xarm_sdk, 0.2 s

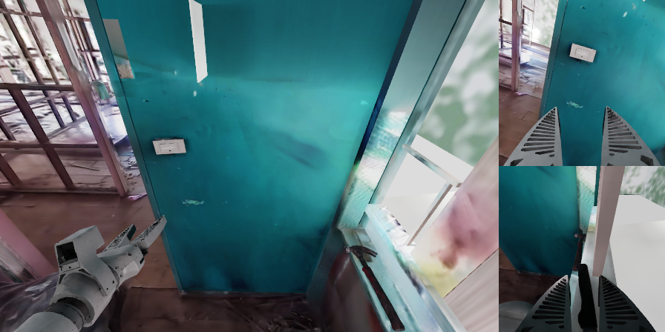R 144 -548 1034, 83 10 -56, 12 -99 0, 51. L 428 292 1213, 96 -1 -30, 9 -94 32, 81. Base. Camera 58 29 1644, 84 -1 -54, 0 -100 3
right.set_servo_cartesian([144.2, -548.3, 1033.8, 179.7, -56.2, 7.1])
right.set_gripper_position(364)
left.set_servo_cartesian([427.6, 291.7, 1212.7, 133.0, -64.3, 49.3])
left.set_gripper_position(570)
base.move(0.0, 0.0, 0.0)

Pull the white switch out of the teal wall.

right.set_servo_cartesian([143.2, -539.2, 1055.3, 182.2, -56.8, 4.8])
right.set_gripper_position(371)
left.set_servo_cartesian([463.3, 299.3, 1220.5, 118.2, -57.7, 64.3])
left.set_gripper_position(581)
base.move(-0.1, -0.2, 0.0)
